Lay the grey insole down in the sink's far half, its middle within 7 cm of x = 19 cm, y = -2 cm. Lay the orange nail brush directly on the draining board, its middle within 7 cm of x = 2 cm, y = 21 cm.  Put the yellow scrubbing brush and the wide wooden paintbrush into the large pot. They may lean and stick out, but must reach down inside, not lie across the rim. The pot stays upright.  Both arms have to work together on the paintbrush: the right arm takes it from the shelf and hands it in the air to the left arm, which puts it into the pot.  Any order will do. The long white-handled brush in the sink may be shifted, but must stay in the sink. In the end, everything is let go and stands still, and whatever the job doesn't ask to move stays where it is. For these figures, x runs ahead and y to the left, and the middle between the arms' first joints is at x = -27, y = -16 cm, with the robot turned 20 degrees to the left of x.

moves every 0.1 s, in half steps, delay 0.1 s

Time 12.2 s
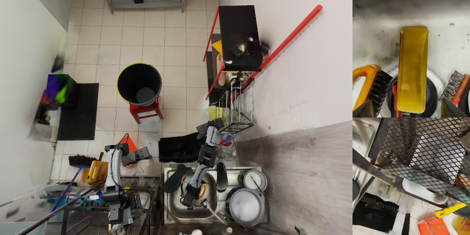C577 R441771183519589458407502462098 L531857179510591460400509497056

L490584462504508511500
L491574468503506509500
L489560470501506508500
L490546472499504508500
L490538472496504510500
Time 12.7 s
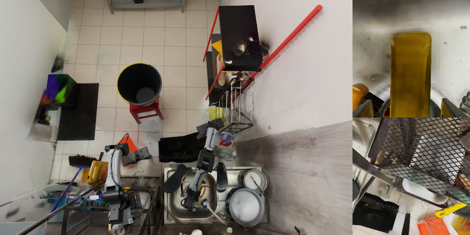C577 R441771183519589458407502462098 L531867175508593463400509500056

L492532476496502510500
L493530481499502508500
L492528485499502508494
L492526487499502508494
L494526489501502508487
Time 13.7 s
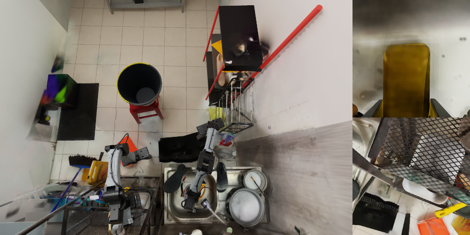C577 R441771183519589458407502462098 L530870172505592462400506501037

L498508500500500502494
L498508500500500502494
L498508500500500500494
L498508502500500500504
L500508502
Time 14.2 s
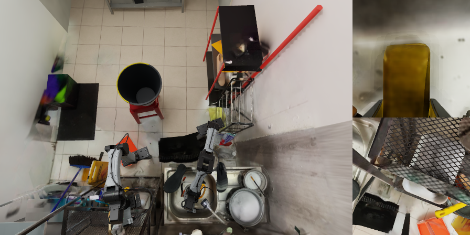C577 R441771183519589458407502462098 L530870172504592462400505501037

L500506502
L499508504
L501508508
L501508508
L502496511
L502484512
L501458518
L502432525
L501422529
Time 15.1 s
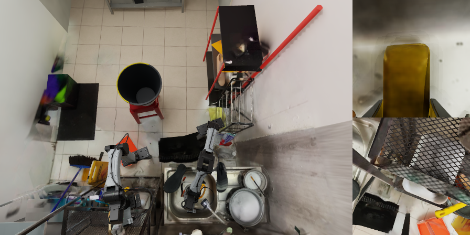C577 R441771183519589458407502462098 L530870172504592460400505501037

L501410529
L501410520
L500412512
L499414506
L499414504
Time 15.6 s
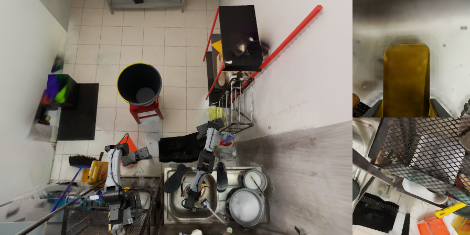C577 R441771183519589458407502462098 L531870175505593464400505501037

L499414504
L499414504
L496414497494498501500
L494422489489498502500
L494440487489498502500
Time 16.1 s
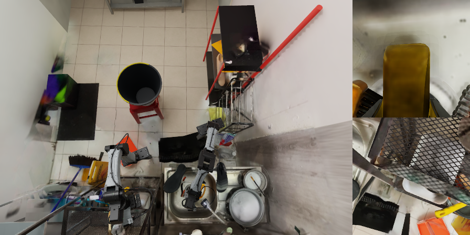C577 R441771183519589458407502462098 L532864177505594465400506501037

L494462489491498503500
L495486495
hold
L498506502
L500506500
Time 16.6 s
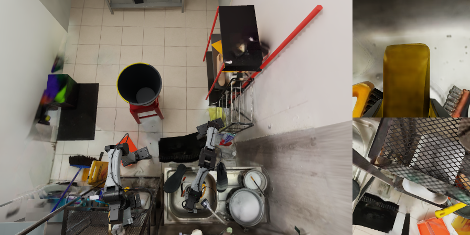C577 R441771183519589458407502462098 L531859175504592462400504500037

L502506500
L502506500
L502506500
L502504498
L502504498
L502504498
L502504498
L505502505496498497500
L510500514493496495500
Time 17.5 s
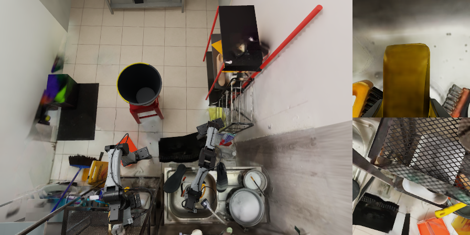C577 R441771183519589458407502462098 L531860176504593462400505500037

L523486534483492493500
L530458541471490493500
L546410544463488502500
L555376535458488511500
L568354533462488520500
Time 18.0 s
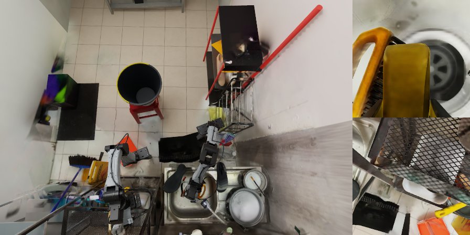C577 R441771183519589458407502462098 L539859194511591461401510497037

L579350537472488526500
L595354526482488525500
L599362524492492523500
L607380513499496516500
L614398510507498509500
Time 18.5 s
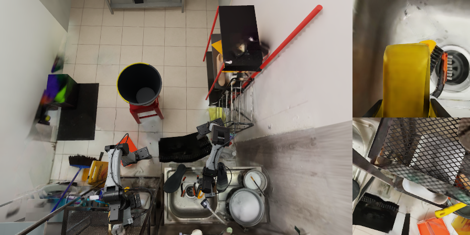C577 R441771183519589458407502462098 L560830200507585448402498483037

L624414486506500503500
L630416462500502500500
L635430445496504497500
L638452435497504495500
L637484427501504496500
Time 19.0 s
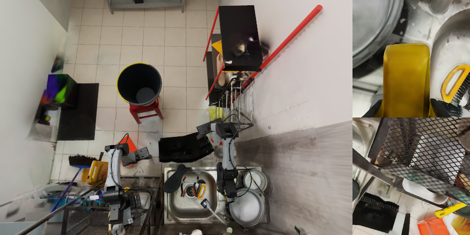C577 R441771183519589458407502462098 L589812193514583446404499473037

L635506427504506499500
L626522425506508501500
L618528422504508503500
L595552428507510505500
L577576436509512506500
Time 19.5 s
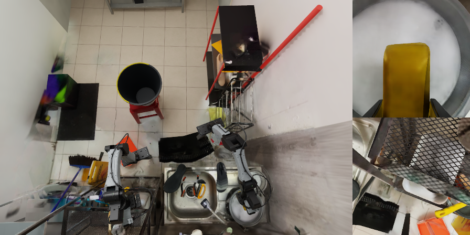C577 R441771183519589458407502462098 L617814179519583448405502469037

L550598453515514508500
L534610465518512511500
L518602479518510511500
L511588484516510511500
L507570493513508510500
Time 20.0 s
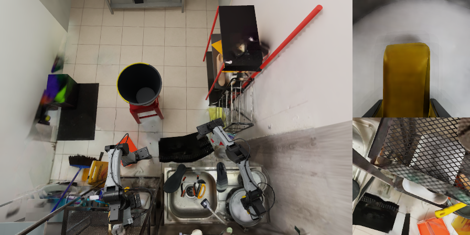C577 R441771183519589458407502462098 L624831172515589456404502471037

L507554495507508507500
L505540497505506507500
L505530497503506507500
L505528497503506507520
L505528497501506506520
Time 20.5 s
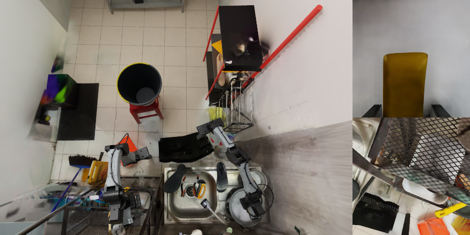C577 R441771183519589458407502462098 L624835171514590459404502472043

L505526497501506506513
L505528497501506506500
L505526497501506506500
L504520501501504504500
L502508500
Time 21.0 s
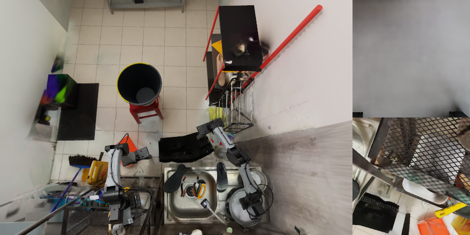C577 R441771183519589458407502462098 L624839171511591459403500474055

L500496498
L498494498
L498496500
hold
hold
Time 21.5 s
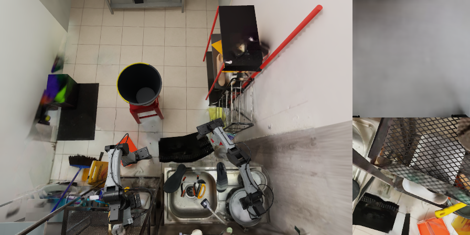C577 R441771183519589458407502462098 L624838171510590458403500475055

L497490504
L497480506
L496452512
L495422515
L493392529494500499500
L489370545488502498500
L475370565486504498505
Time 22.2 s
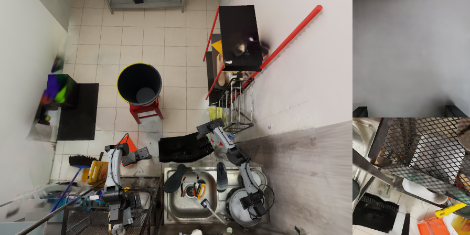C577 R441771183519589458407502462098 L623833174509591460403499475055

L467374576486506496505
L454408582486510496510
L444442584487512494508
L429472600490516496513
L418478604489518494509
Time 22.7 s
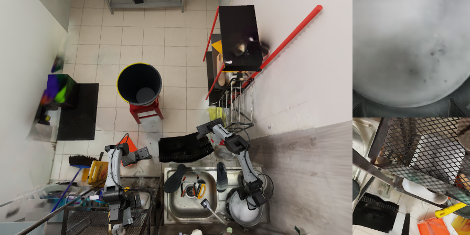C577 R441771183519589458407502462098 L614823195506592461402498479071

L412474607483520493513
L406472606479524493509
L406474602477524492513
L413480597477524494509
L426488583479520495509
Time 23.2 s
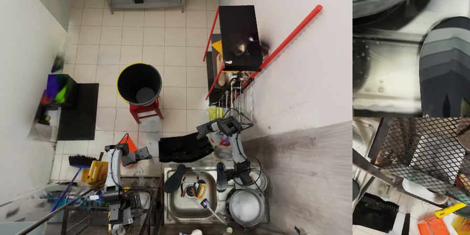C577 R441771183519589458407502462098 L597824221502591459400498491092

L436492571481518495505
L452490545483514495505
L463490528485512495500
L478488511486508496500
L485490504490506498500
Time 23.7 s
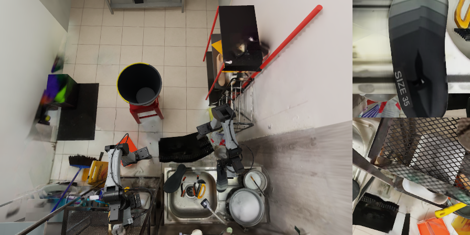C577 R441771183519589458407502462098 L589824232500589455400499498097

L488490498490504498500
L488490498490504498500
L490490498490504498500
L490490498492504499500
L490490498492502499500
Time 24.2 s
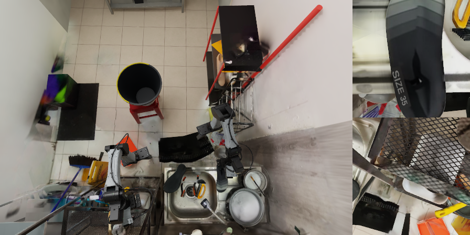C577 R441772183519589458407502462098 L588824232499588453400499499097

L494492499494502499500
L496498499
hold
hold
hold
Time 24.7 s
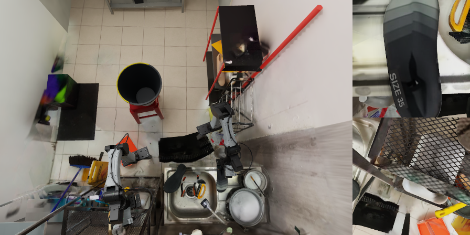C577 R441772183519589458407502462098 L587823232499587450400499500097

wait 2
L499510496
L498520489
L496544475502502500500
L496568463
L497586453
L498588447500500500500
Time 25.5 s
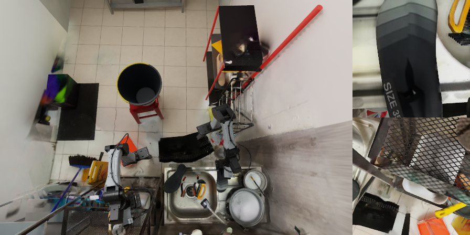C577 R441772183519589458407502462098 L585831228497588452400499504097

L505570446
L508558451494496497500
L511540459494494497500
L509534469496494497500
L509528479500492498500
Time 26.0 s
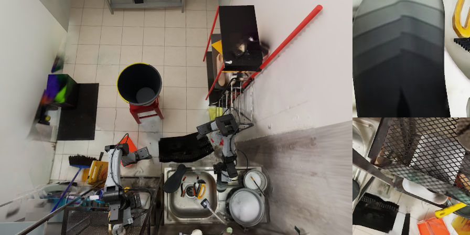C577 R441772183519589458407502462098 L585842221496587450400499505097

L510528485502492498500
L509522491502492498500
L511518494503494496500
L511514496505494497495
L510516500505494497495
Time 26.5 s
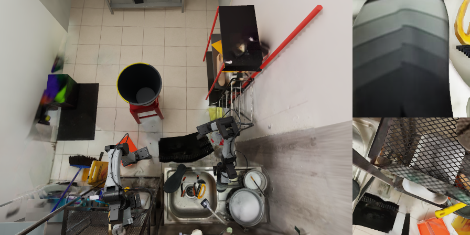C577 R441772183519589458407502462098 L585843218496586449400499505096

L510518502507494497491
L510516502507494497491
L508514501504494499491
L506506499502496498491
L505500497500496498491
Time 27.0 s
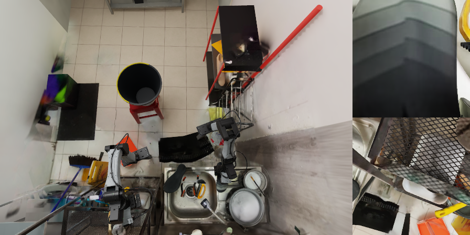C577 R441772183519589458407502462098 L585846219498587451400499503080

L503498496500498498491
L503498496500498500491
L503498496500500500491
L503498496500500500491
L503496496500500500495
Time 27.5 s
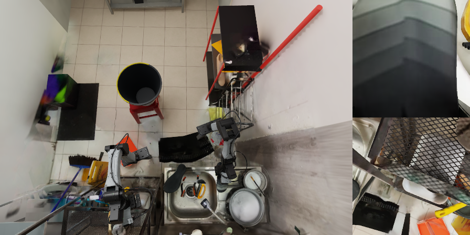C577 R441772183519589458407502462098 L585846219498587451400500502072

L503496496500500500495
L502498498500500500495
L502498500500500500506
hold
hold
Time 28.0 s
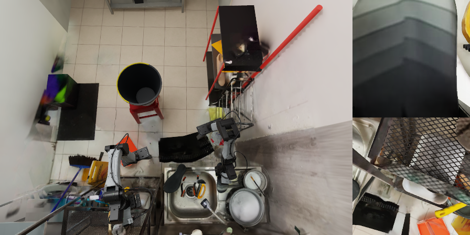C577 R441772183519589458407502462098 L586845218499587451400500502072

L500488502
L498476502
L490446498500504500500
L482418497498506500500
L461410488495518495500
L442418484493530493500
L414450478494548489500
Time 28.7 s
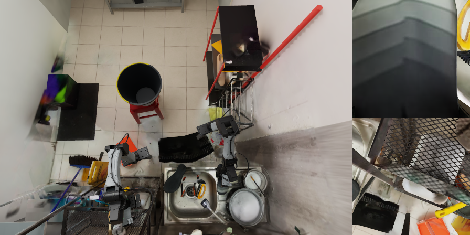C577 R441772183519589458407502462098 L582834215497586449400501507072

L399476474495562483500
L382486463493574481500
L374492451491582478500
L377510444489588480500
L380520442489590482500
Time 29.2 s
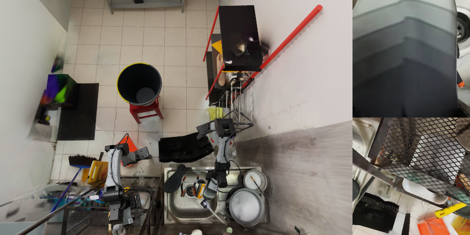C577 R441772183519589458407502462098 L561831205486585449413513547072

L391540432485592490500
L399552421481592495500
L415576409473592504500
L424592405470590509500
L432588406472582512500
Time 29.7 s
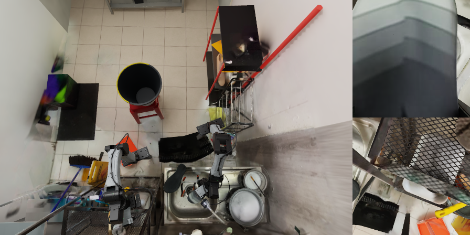C577 R441772183519589458407502462098 L545847190466584458447520583072

L437574411474572512500
L443550416480558509500
L444536420489548504500
L445532438502538498500
L446540461515530494500
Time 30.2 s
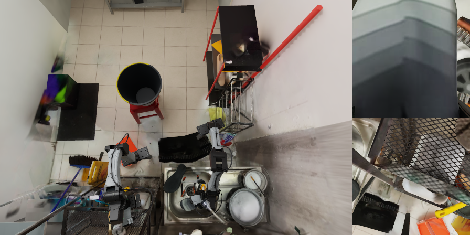C577 R441772183519589458407502462098 L537859166453579460474531591072

L447552491523524494500
L454564511527520494500
L470572525525514496500
L475572528519512497500
L475562530514510498500
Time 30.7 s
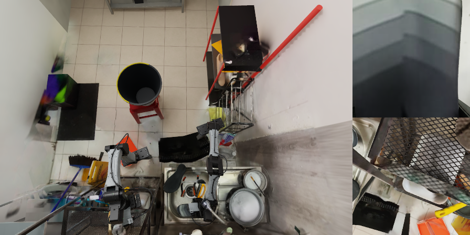C577 R441772183519589458407502462098 L532864159453582468483526595072

L479548529512508500500
L484532524510506500518
L489520518508506501518
L489516518506506501511
L491520519508506501500
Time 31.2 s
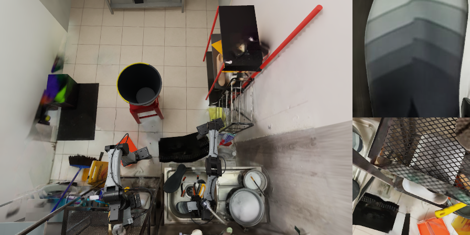C577 R441772183519589458407502462098 L531867160453583471484525596089

L491522521508506501500
L491520519508504501500
L492510513504504503500
L493500507
L495498503
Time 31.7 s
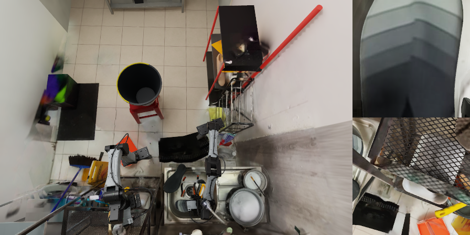C577 R441772183519589458407502462098 L530870163453584474486522597089

L497498504
hold
hold
hold
L501492494
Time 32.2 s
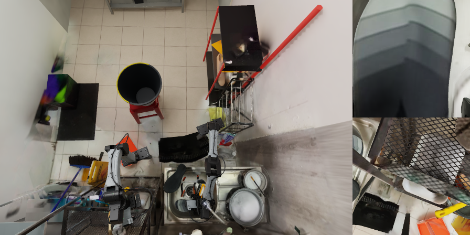C577 R441772183519589458407502462098 L530871164452584476486520597089

L501490492
L501490492
L503480492
L505470495
L512444498
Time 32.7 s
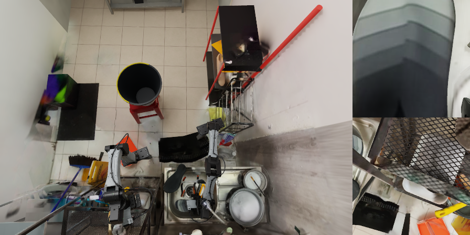C577 R441772183519589458407502462098 L530872164452584476486520597089

L516418501
L531394509493496505500
L542374513490492511500
L559386526490480513500
L568404521488468514500
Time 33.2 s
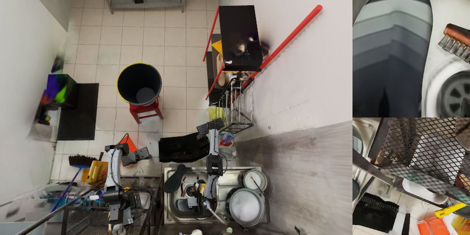C577 R441772183519589458407502462098 L533863172450584478485516597089

L568432533492452511500
L559448538496442510500
L547448538500430502500
L544442527499420494500
L544440513500414488500
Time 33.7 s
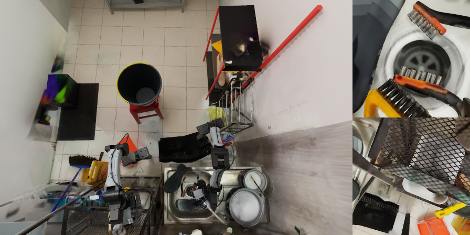C577 R441772183519589458407502462098 L543860189456585471456507589089

L539442506503410484500
L532452503505410481495
L533464507511408480495
L537470508514410478492
L544474513516410478495
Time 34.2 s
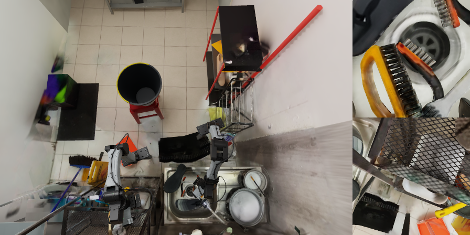C577 R441772183519589458407502462098 L545856194480591463421507561083

L544474513513424480500
L540466502507438483500
L532458489500458486500
L525456482496472489500
L519460481493480491500
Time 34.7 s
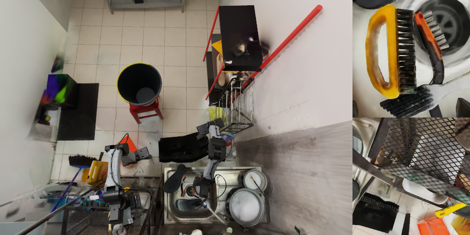C577 R441772183519589458407502462098 L548857198496595470407508537080

L517462482491486491500
L515462480491488491500
L513462480491490491500
L511462482491492492500
L507468485492494497500
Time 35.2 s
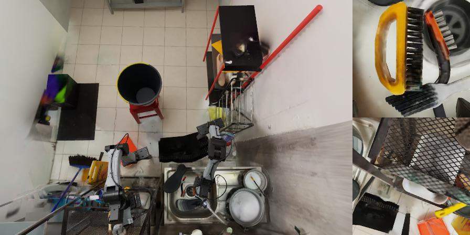C577 R441772183519589458407502462098 L550855197500595468406511532080

L505480493494496497500
L503494496
L502504500
L498506502
L498506502
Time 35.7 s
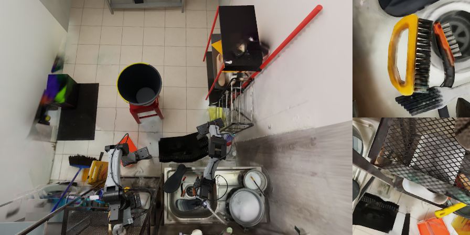C577 R441772183519589458407502462098 L551851196502594466405513530080

L498506502
L498506502
L500506502
L500506500
L500506500
L500506500
L498516498
L499524496
L498550486500502502500
L498576475498504502500
L501598466500504500500
L507604459504504501500
L507586455
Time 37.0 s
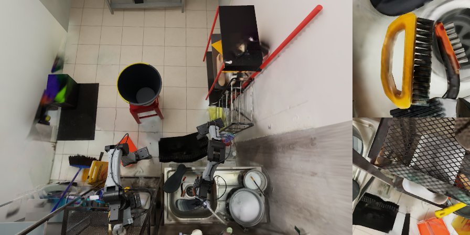C577 R441772183519589458407502462098 L550863194503595468406513530080

L505568456496504501500
L507552469
L510548477
L511544482
L511542484
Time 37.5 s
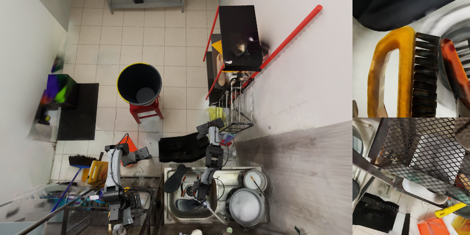C577 R441772183519589458407502462098 L549870189502594466406514531080

L512536490
L511530492
L513526494502502502495
L513526496502502502495
L513528496502502502491
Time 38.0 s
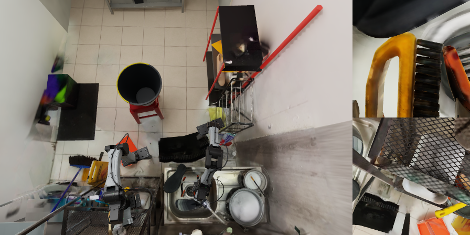C577 R441772183519589458407502462098 L549871187502594465406514531076

L512528498502502502491
L508526499502502500491
L504516501502502500491
L496504497500502502491
L498502500500502502491
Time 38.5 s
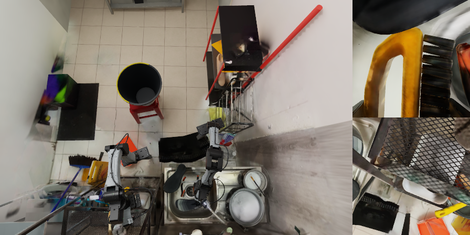C577 R441772183519589458407502462098 L551874187502594466406513532064

L498502500500502500495
L498502500500500500495
L498490502500500500495
L499480504500500500506
L495450515496498501500
